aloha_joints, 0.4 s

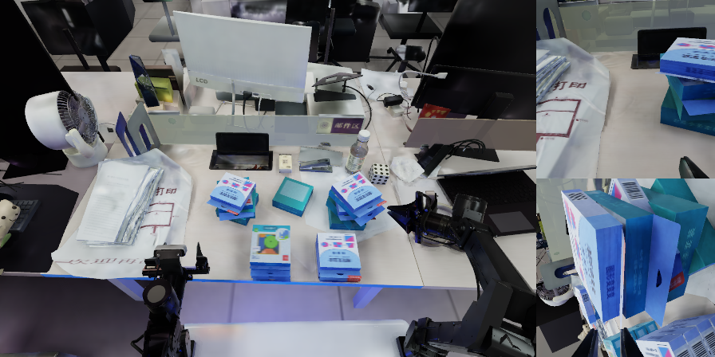R joints -25 76 47 -23 -59 48, 331 -292 171, 63 64 -43, -39 -21 -90, 14. L joints 4 1 1 -6 0 5, 244 313 142, 99 5 -15, 4 -100 -7, 88. Camera -99 62 858, 63 1 -77, -1 -100 -2
[0.064, 0.024, 0.010, -0.100, 0.003, 0.080, 1.00, -0.429, 1.329, 0.817, -0.409, -1.033, 0.832, 0.16]

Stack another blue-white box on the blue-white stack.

[0.064, 0.024, 0.010, -0.100, 0.003, 0.080, 1.00, -0.349, 1.360, 0.765, -0.223, -0.989, 0.958, 0.17]
